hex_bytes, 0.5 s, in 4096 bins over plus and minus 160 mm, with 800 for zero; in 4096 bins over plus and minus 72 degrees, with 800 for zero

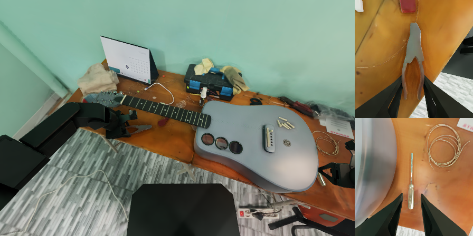R 526 528 87, 2 94 34, 100 0 -8, 39. L -215 560 256, 33 94 8, 23 0 -97, 41. Base. Camera 573, 0 87 50, 100 0 0

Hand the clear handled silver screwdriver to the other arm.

7DE8119607FC8028029C77F47FD7F98037F37F96DE800800800
